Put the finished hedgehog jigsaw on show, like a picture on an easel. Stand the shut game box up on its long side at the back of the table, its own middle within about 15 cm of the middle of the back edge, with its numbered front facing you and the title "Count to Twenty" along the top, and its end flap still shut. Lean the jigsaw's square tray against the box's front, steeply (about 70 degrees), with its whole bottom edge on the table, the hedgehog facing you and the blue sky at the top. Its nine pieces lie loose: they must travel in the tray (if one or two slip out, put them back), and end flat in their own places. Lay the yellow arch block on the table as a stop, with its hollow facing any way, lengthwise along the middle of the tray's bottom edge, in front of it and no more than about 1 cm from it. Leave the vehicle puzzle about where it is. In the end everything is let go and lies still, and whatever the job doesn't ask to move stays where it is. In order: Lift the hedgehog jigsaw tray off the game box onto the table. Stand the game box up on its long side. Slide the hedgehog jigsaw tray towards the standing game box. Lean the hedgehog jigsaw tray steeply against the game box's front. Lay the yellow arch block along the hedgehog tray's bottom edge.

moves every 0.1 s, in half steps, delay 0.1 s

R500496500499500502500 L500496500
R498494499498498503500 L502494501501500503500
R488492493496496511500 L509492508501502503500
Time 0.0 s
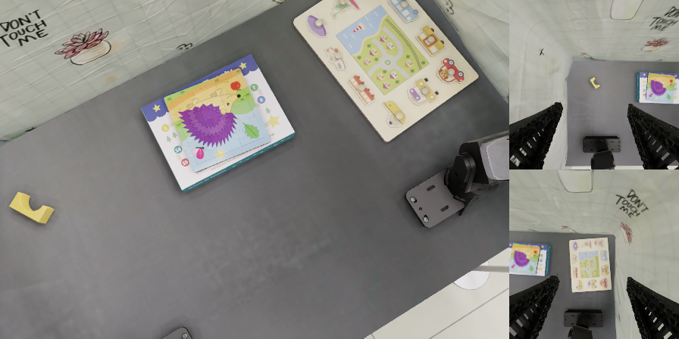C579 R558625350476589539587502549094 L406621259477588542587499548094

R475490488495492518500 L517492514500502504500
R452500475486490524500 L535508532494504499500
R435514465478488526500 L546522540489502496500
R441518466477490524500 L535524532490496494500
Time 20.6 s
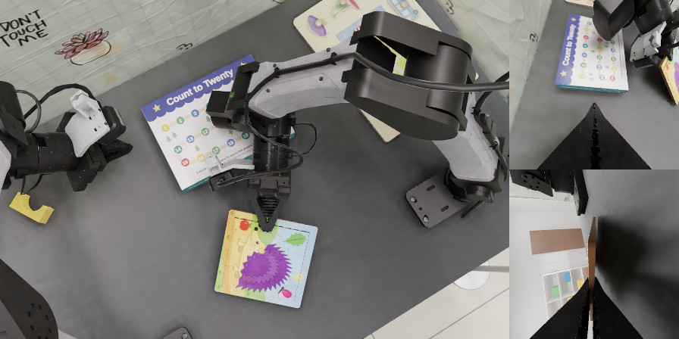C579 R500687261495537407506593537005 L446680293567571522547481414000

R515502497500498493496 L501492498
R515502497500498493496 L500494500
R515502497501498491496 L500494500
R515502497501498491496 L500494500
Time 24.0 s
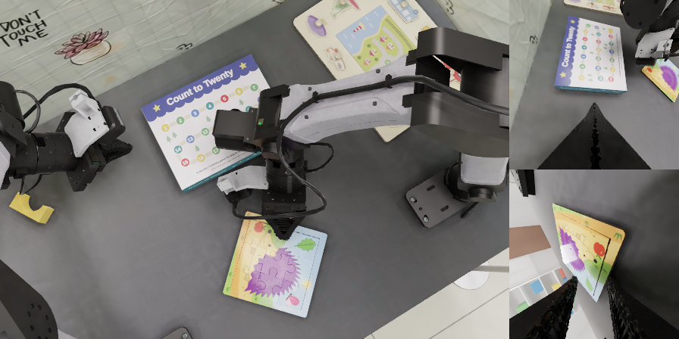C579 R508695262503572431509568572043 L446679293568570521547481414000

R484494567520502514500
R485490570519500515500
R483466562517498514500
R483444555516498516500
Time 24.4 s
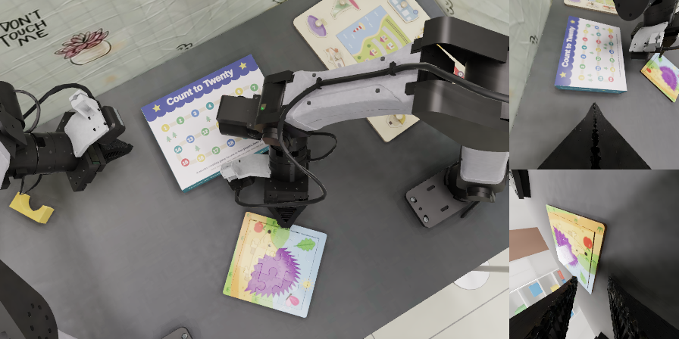C579 R509695268502575433511566574043 L446679293568570521547481414000

R481432554517496526500
R482426552519494536500
R484430572520490546500 L500502500
R486438589522488550500 L502506501
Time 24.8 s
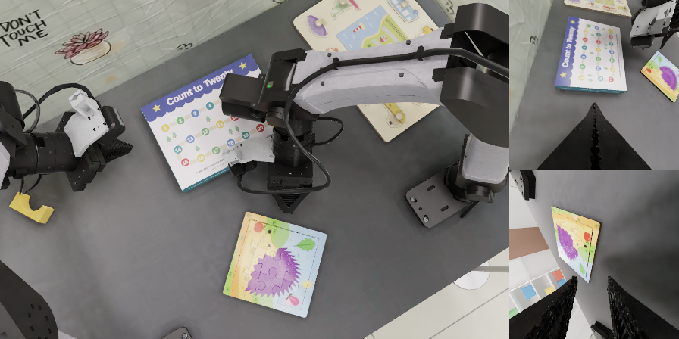C579 R509687274497578437505563578043 L446679293568570522547481414000

R488456576520490541500 L502506501
R488468581520488541460 L503508499
R488472585522486542460 L504512500
R487474594521488544478 L504514500
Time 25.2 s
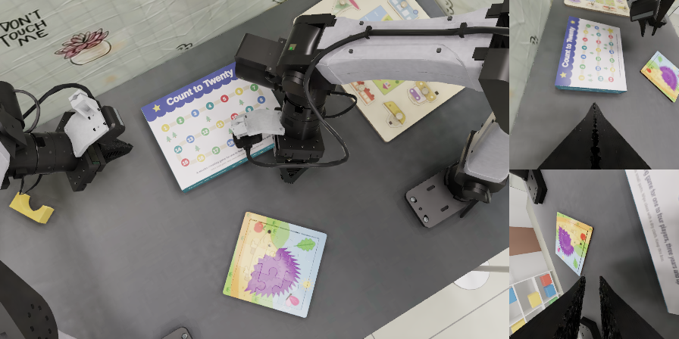C579 R509684283488579440495560580011 L446679293568570522547481414000

R486474605524488546500 L505518503
R483474606525486549500 L508522502
R481476609525484549500 L510526503
R476478613526484552500 L511534504
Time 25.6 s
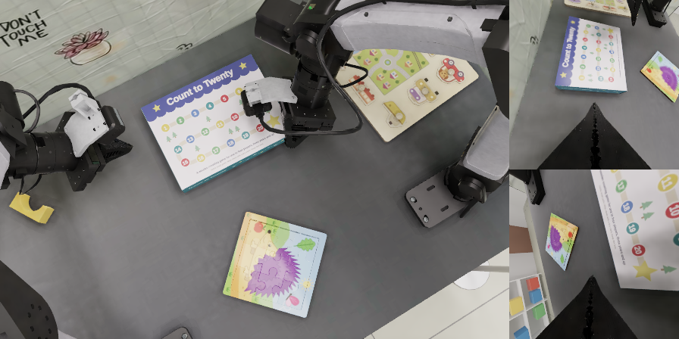C579 R510684297478579443485555582000 L446679293568570522547482414000

R474484614526484552500 L511538504
R477494604523484548500 L513540505
R474504601524484551500 L517544507
R469506598525484553500 L519550506
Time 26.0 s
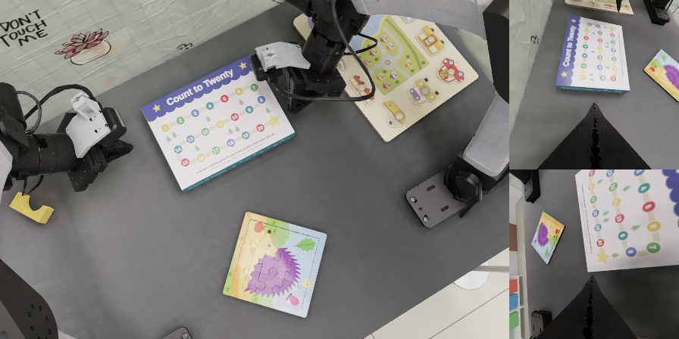C579 R511685311467579448473546585000 L446681294567570523547484413000

R465502586524486551500 L519548506
R462506578525488549500 L520552505495500497500
R461506568525490549500 L518554505495500497500
R464502558522492542500 L518556501492498498500
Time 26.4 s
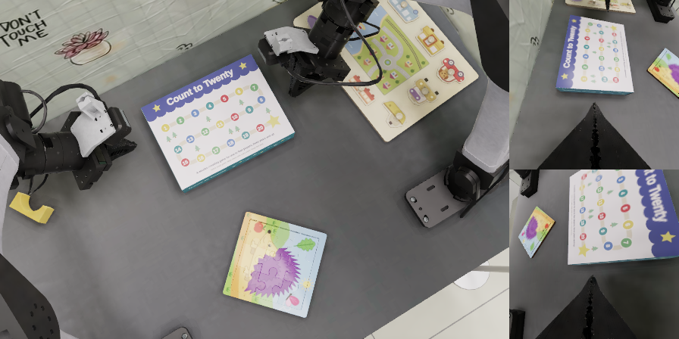C579 R511688319459575449463537585000 L447682295567570524547486413000

R470508548519494539500 L518554501490498497500
R476514537517494535500 L518552501490498497500
R480514530514496529500 L516550500492498498500
R479512529514498524500 L517552498492498498500
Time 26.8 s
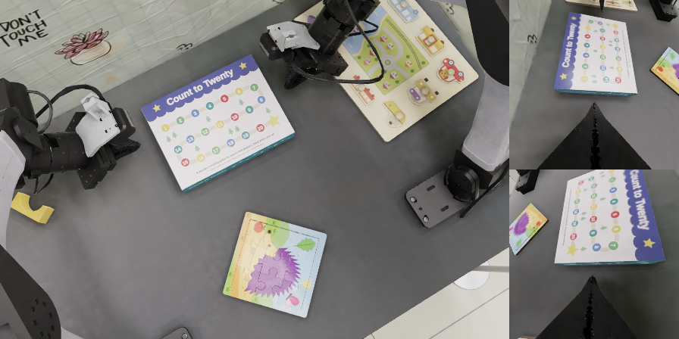C579 R510691322451572451456528585000 L448685296567570524547486413000

R477508528513500521500 L517554498490500497500
R478510526511500518500 L516556500490500497500
R479508525509500517500 L516554500492500498500
R480508523509500517500 L514552499492498498500
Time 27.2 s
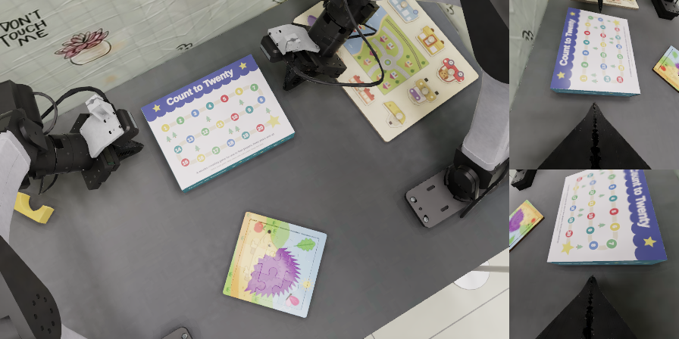C579 R509694323450572452455526585000 L448688296567570524547485413000

R479508520509500517500 L514552499492498498500
R481504521510500515500 L515550497492498498500
R481500521508500514500 L516546496492500498500
R481496521508500514500 L515542495492500498500
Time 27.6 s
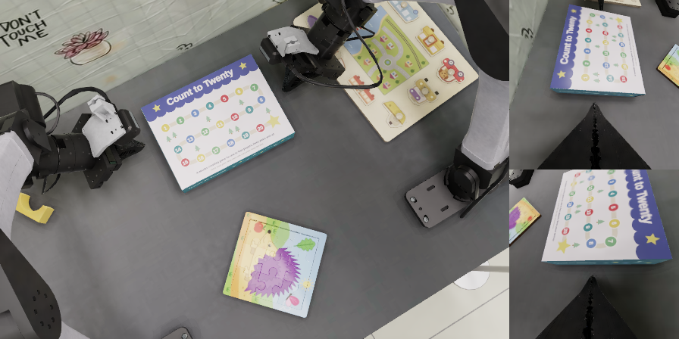C579 R509695323450572452455525585000 L449689296567570524547486413000

R482496520508500514500 L515540495492500498500
R482496520508500514500 L515540495490500497500
R481494521508502514500 L513540494490500497500
R482494520508502514500 L513540494490500497500
R484494521508502514500 L513540494492500498500
R484494521508502514500 L515538495492500498500
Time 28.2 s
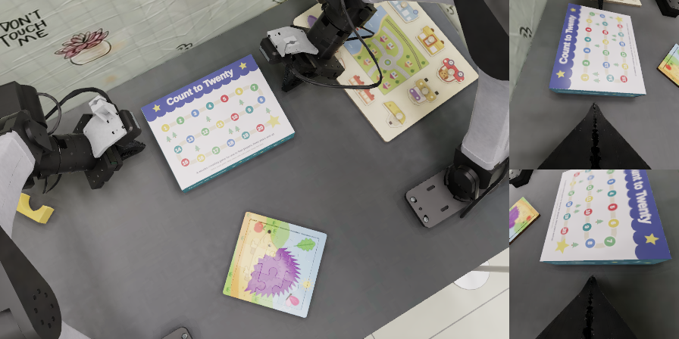C579 R508695323449572452454525585000 L449689296567570524547486413000

R484494521508502514500 L513538494492500498500
R482492520508500514500 L513538494492500498500
R482492520508500514500 L513538494492500498500
R482492520508500514500 L515538495492500498500
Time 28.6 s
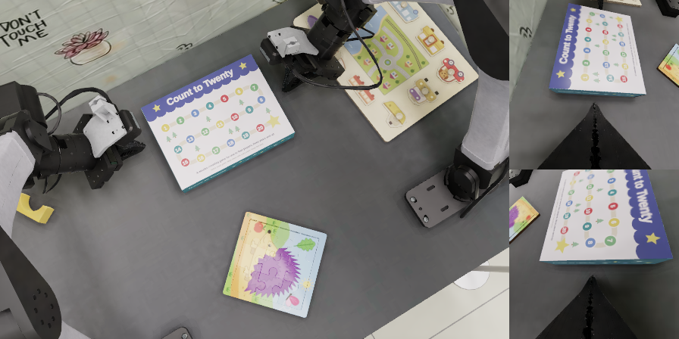C579 R509696323449572452454525585000 L449689296567570524547486413000

R482492520508502514500 L515538495492500498500
R482492520508500514500 L512534495492498498500
R482492520508502514500 L509526496494498499500
R484492521506502513500 L507526495494498499500
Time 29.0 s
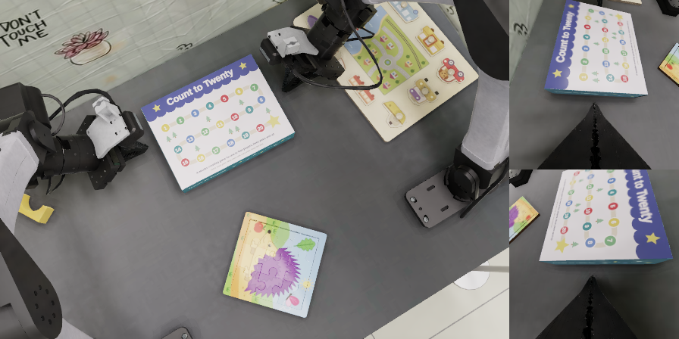C579 R508696323449572452454525585000 L449691296567570524547485413000

R484492521506502513500 L507524495494498499500
R484492521506502513500 L507524495494500499500
R482492520506500513500 L507524495494500499500
R482492520506500513500 L507524495494500499500
R485492519507500511500 L507524495494500499500
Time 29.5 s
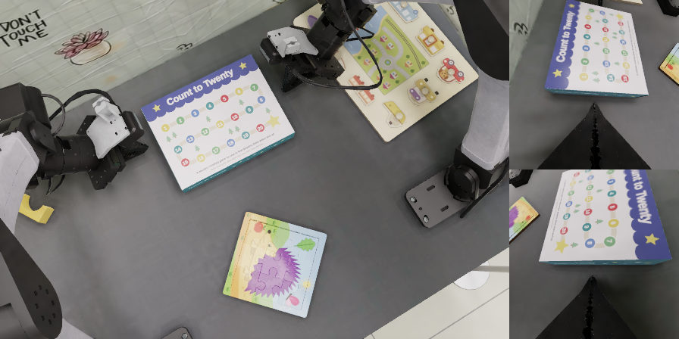C579 R508696323449571452454525585000 L449691296567570524547485413000

R485492519507500511500 L507524495494500499500
R485492519507500511500 L507522495
R485492519507500511500 L505514499
R485492519507500511500 L503506499
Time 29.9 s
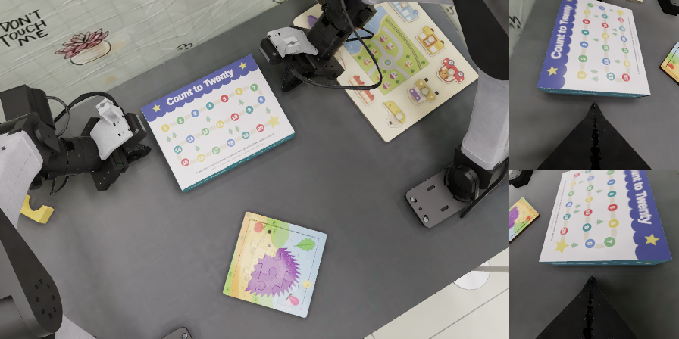C579 R508696323449571452454525585000 L450693296568570522546482413000

R485492519507500511500
R486494517506500510500
R489494515505500507500
R493496512504502505500
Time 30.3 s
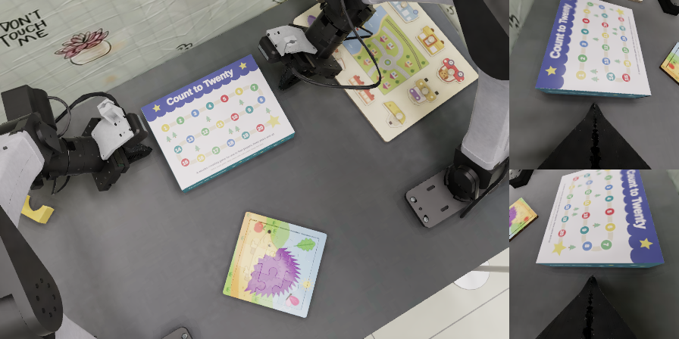C579 R507695324446570453453521586000 L450694296568570522546482413000

R496496511
R497496510
R498496508
R499496506
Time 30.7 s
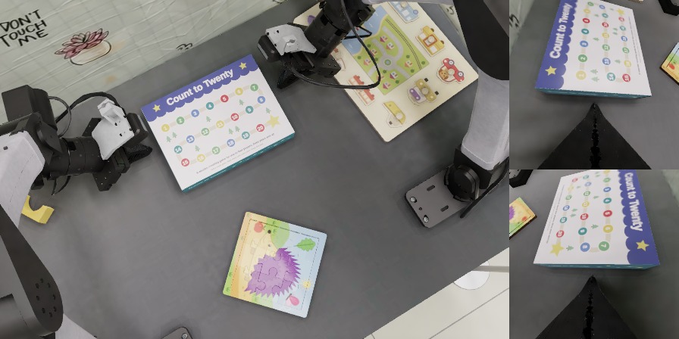C579 R506695325446570454453520586000 L450694296568570522547482413000

R499496506
R492496502 L506502506
R483494497 L515502511
R473494491 L523502516
R467494486 L527502518
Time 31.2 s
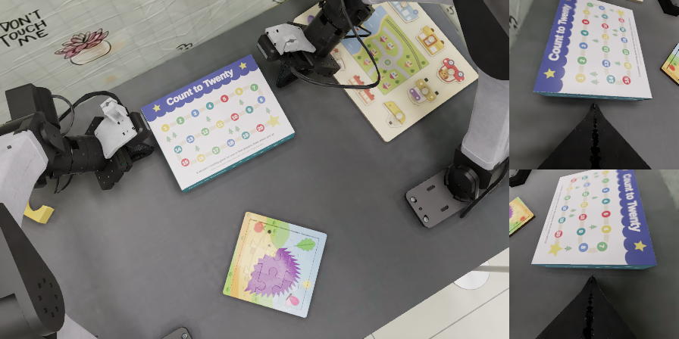C579 R506695325445570455453519586000 L452694296568570522546482413000

R466492483 L522500517501500498500
R469492487498502503500 L521496516
R470482488497500510500 L522488517507502492500
R465474485498496515500 L528480519511506488500
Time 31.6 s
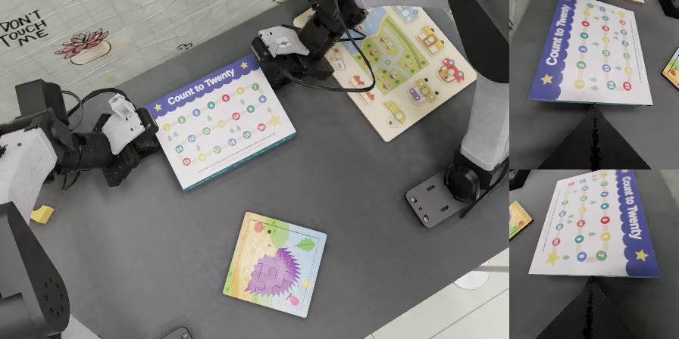C579 R504695324445570455455521587000 L454694297568571521547480414000

R461464480496492523500 L536466521517508482500
R454452476494490531500 L543454525521510475500
R454442476494490534500 L543444525526510475500
R452432475497490537500 L544432523528510475500
R455416474500490544500 L544416520536510474500
R456400472504490549500 L545402519542510476500
R460380470511490557500 L544382516555510476500
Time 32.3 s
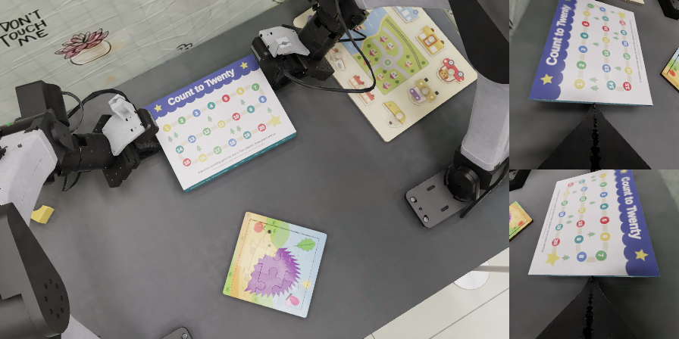C579 R504694323444570455454519587000 L455694296568570521547480414000

R460366473517490563500 L538364522565510480500
R462364474523488569500 L532356528575512481500
R461368475526486571500 L526358531582514482500
R457378478528484572500 L522370531585516484500
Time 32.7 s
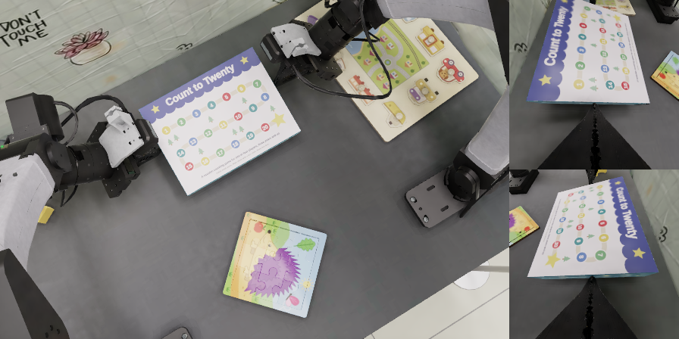C579 R504685322435566462453504588000 L456685294568567531548493413000

R455386481531482571500 L520378530586518487500
R452394484536480569500 L514386531586520492500
R451398488539478569500 L512388532588522495500
R449398489542476568500 L509392533589522498500
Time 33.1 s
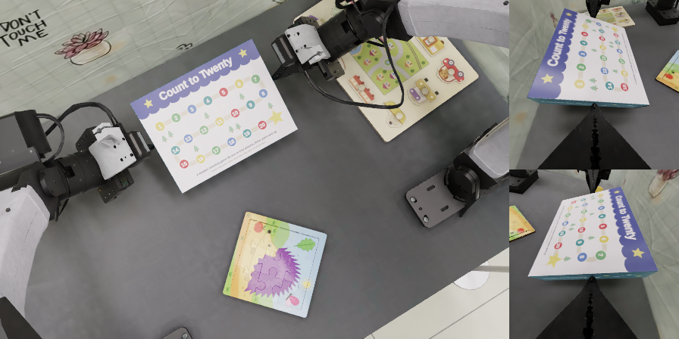C579 R502678323423556471453480586000 L454678294567557547547516413000

R447398488545474567500 L507394532589524502500
R446400485550474566500 L505396531588524507500
R446400485553474565500 L504396530589524510500
R445400483555472561500 L500398528589524514500
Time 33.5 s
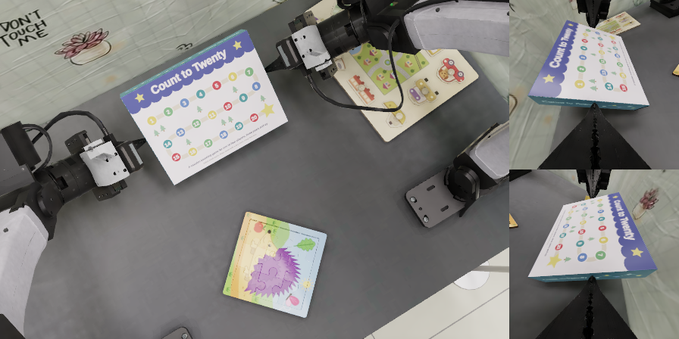C579 R499676325415548477456461581000 L452675296566549557545536418000

R442400481557472561500 L498400527587524518500
R440404480558472559500 L497404526587522522500
R442414476560474555500 L496406523585522525500
R440424477560474553500 L499410522584522527500
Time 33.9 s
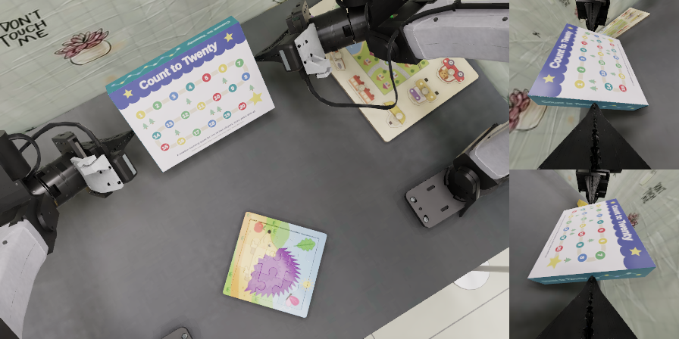C579 R494670328409537483462437568000 L447672298563539568540559429000

R439434479561476551500 L498412524584522530500
R439440481560480548500 L500418523584524530500
R440442480560482548500 L500426523582526531500
R438442480561482547500 L502434524578526533500
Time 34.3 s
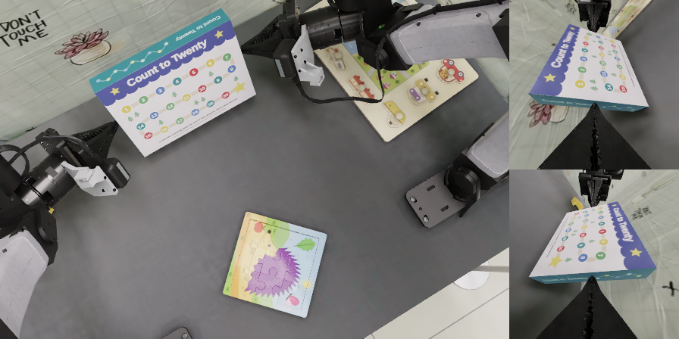C579 R488669331404526487471417548000 L441669302557528578531580449000

R438442480563482548500 L503436523577526535500
R437446482561482547500 L506442522575526534500
R434444483558482547500 L507452520571524534500
R438452483551484543500 L515472513559524529500
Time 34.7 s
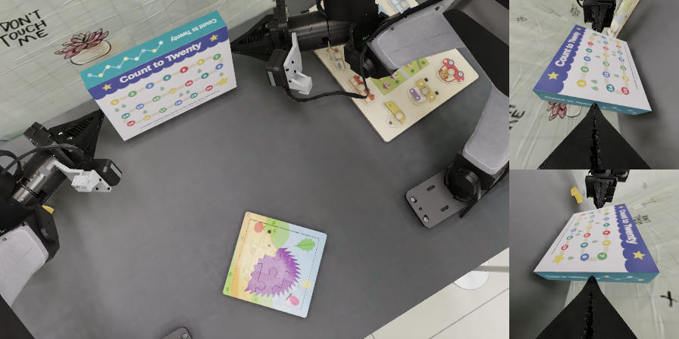C579 R484674333403520489477408532000 L435670306554517583520592468000

R444452482543484541500 L523482508551526524500
R451444477536486537500 L531478502541526521500
R457444471531486534500 L535478499534526517500
R462454469525486528500 L540476498530526515500
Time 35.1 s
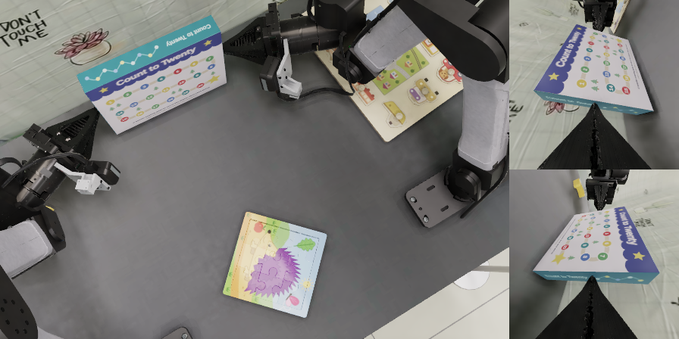C579 R481677335402515489483404523000 L433674307552513584516596476000

R463454467523486525500 L543476497527526513500
R464462466519486520500 L544478495524526511500
R468468463514486515500 L544476495522526510500
R468472463513486514500 L545478494520526509500
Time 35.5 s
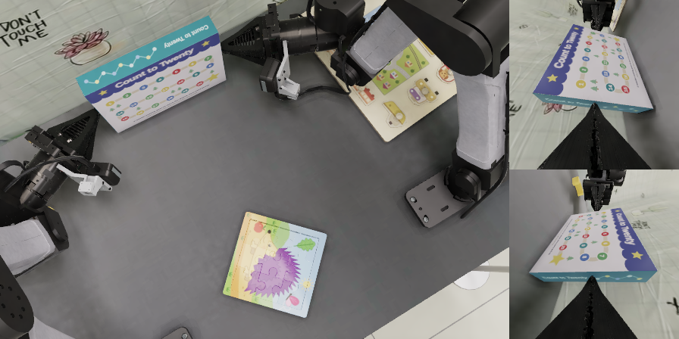C579 R480677335401511490487403519000 L432676308552511585514597479000

R468478463511486513500 L545480494518526508500
R471482462508488509500 L545480494517526507500
R471488462505488507500 L545484494515526506500
R471490462503488506500 L545486494513524505500
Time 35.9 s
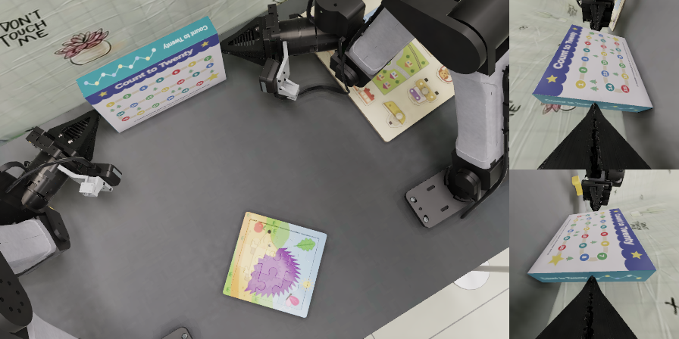C579 R480677336401510490488402517000 L432677308552510585513597480000

R471490462503488506500 L545486494513524505500
R471490462504488505500 L545484494511524504500
R472490461504488505500 L545484494511524504500
R471490462502488504500 L545484494511524504500
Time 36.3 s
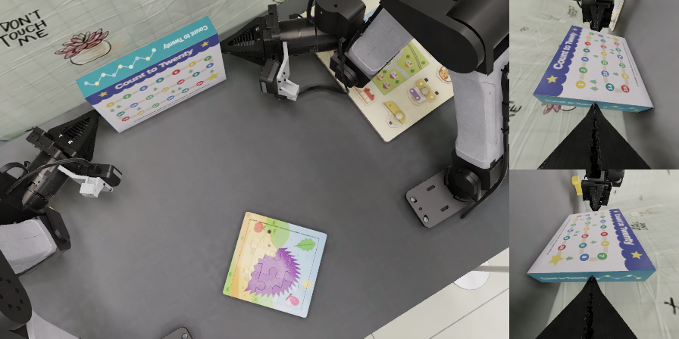C579 R480677336401509490489402517000 L432677308552510585513597481000

R471490462502488504500 L545484494510524503500
R471490462502488504500 L545484494510524503500
R471490462502488504500 L545484494510524503500
R472490461502488504500 L545486494510524503500
R482494471501490503500 L535492495506518501500
R494496483501492503500 L524498498501510498500
R499498490500496500500 L511500497501506498500
R504500500500500500500 L498500499500500500500
R515500506 L486500492
R527500513 L476500486
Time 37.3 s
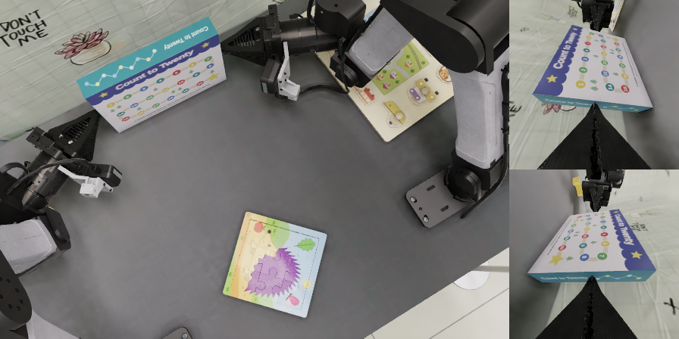C579 R480677335401509489489402516000 L433677307553510584513597481000

R542500519 L457500478
R552498530 L443498474
R545486521494510499500 L450494474495494501500
R533474507488516497500 L468488479488492500500
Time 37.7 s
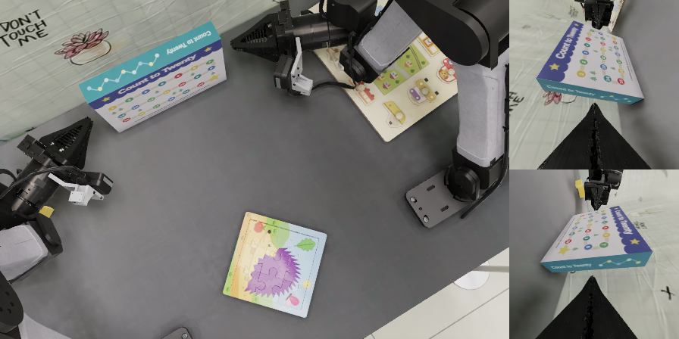C579 R486678338401510488488402518000 L428678304553510584515596478000

R527460490480524495500 L484478479482488499500
R525444489473532494500 L489472475478482499500
R527446490469540494500 L492482470470474496500
R525456484464544491500 L491494467462470494500
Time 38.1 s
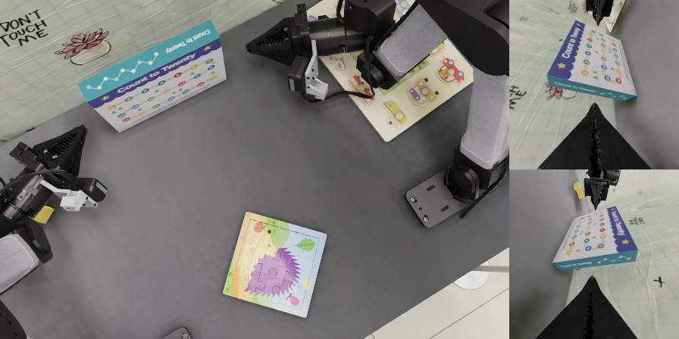C579 R492675335401513493485405528000 L428676300551516585519594470000

R526472475459548488500 L498502464460468493500
R529478473457550487500 L505506464458466492500
R531484470457552487500 L513510461455466490500
R534490469457554487500 L522508462456466488500
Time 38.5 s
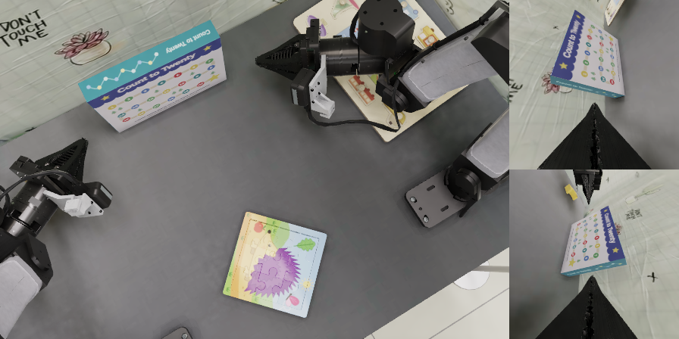C579 R496671326402520504484412545000 L430675295541530586527586457000

R537498464455556486500 L523508460456466488500
R541504461456558484500 L525512457454464487500
R543510460456560484500 L528514456452464487500
R546516460454562483500 L530514455452464487500
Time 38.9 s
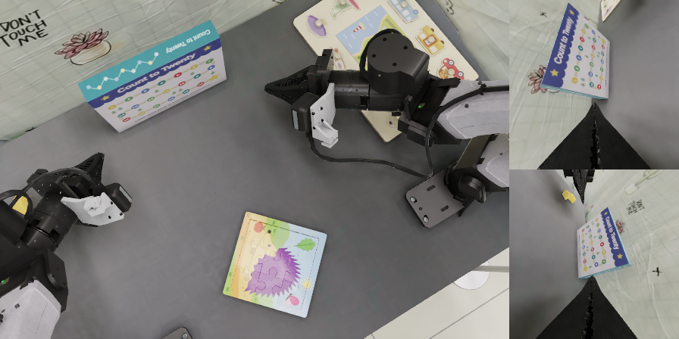C579 R499668313405528514486423563000 L437674289533544583537575445000

R551524460455564481500 L532516452452462487500
R553528464456564480500 L532518449453462489500
R548526493470558485500 L516518461463468492500
R546518496472560489500 L513516461465466493500
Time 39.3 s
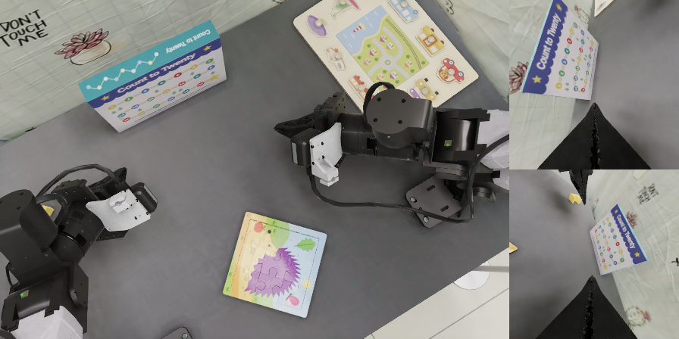C579 R504671298411542520488439578000 L445675283528559576547560436000

R540500486472560493500 L516514461465466493500
R527478485478550501500 L512502470474472497500
R522466485478554506500 L514496471474470497500
R526472483475560507500 L516494472472466496500
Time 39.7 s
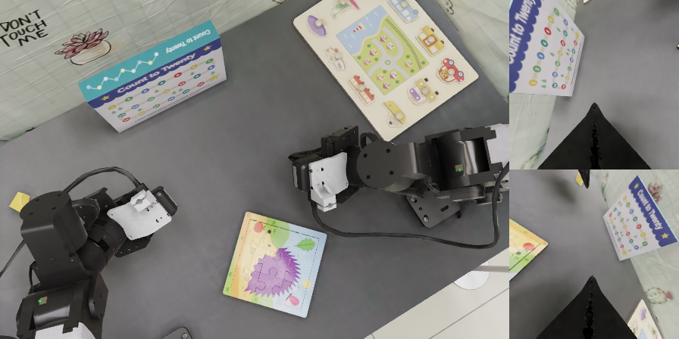C579 R510677290421556526493450586000 L451679277524571567556546431000

R522472482480550507500 L514484480480472498500
R524480479478554506500 L512476484482468499500
R527482476476558505500 L514478483480466498500
R520480477482548508500 L513476489485472498500
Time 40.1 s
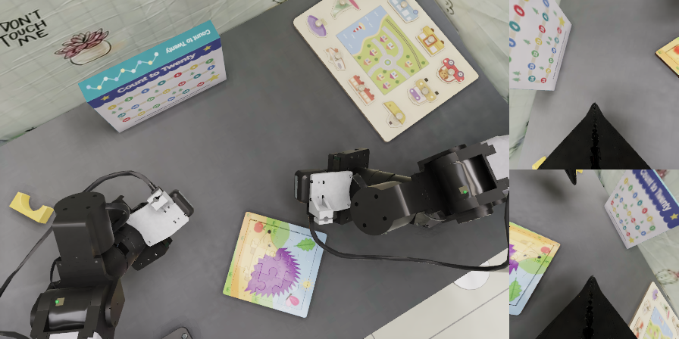C579 R513678281429564530503460592000 L458682272521580556563532430000

R521478475479552509500 L514476487483468497500
R523482472477556508500 L518478485480466498500
R514478476483546509500 L515476490487472499500
R517480471481546510500 L514484487482468499500
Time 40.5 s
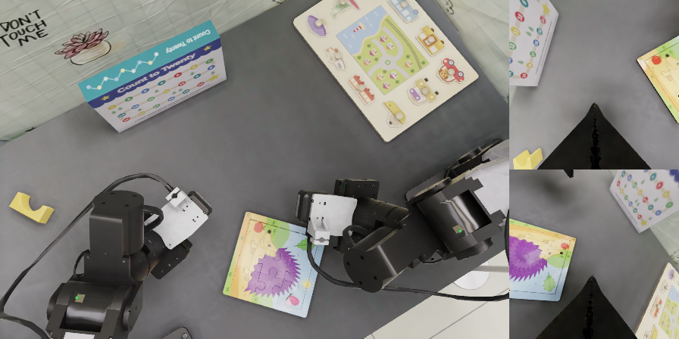C579 R517680269439573531516473595000 L466682267520587546570519432000

R521484468477550508500 L518488485476464498500
R521490447474550506500 L532490481472464496500
R520494440470552504500 L533490482471462495500
R523500444467552502500 L530492480471460495500
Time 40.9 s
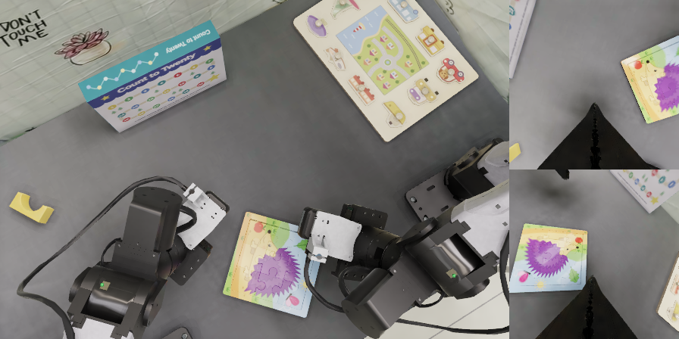C579 R519681261447578532531483594000 L471684262519592534577508437000

R524504447466552499500 L527496481469462494500
R523508448464550498500 L526498483469462494500
R520510449465548496500 L528500484470462492500
R517512454465546496500 L530500487469464489500
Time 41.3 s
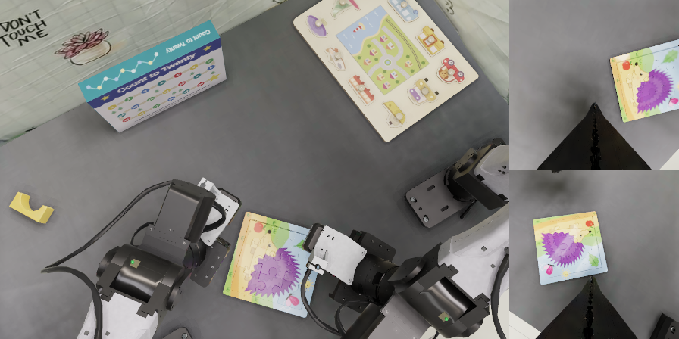C579 R524685250459588526552499586000 L477687258517597517587494451000

R516514456465546496500 L531502486468466488500
R512514463468544495500 L527504490470468488500
R506516466467540497500 L526504492470472488500
R497512473470536499500 L518504497475476488500
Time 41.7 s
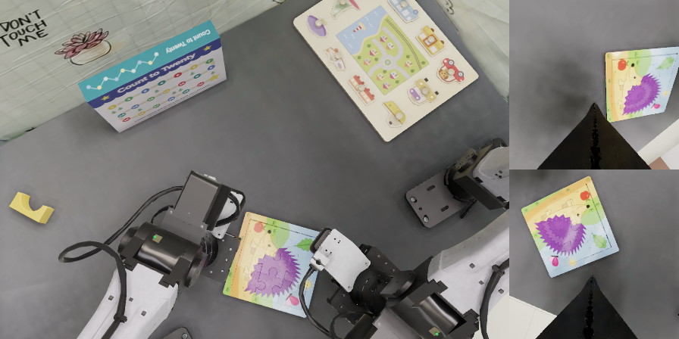C579 R528690244471594518567507574000 L481692254520598502593482467000

R491510479473534503500 L515502502476478489500
R490512490479530504500 L510498506483482490500
R489514498485526503500 L504496509486484492500
R490520506491520504500 L502500513493488496500
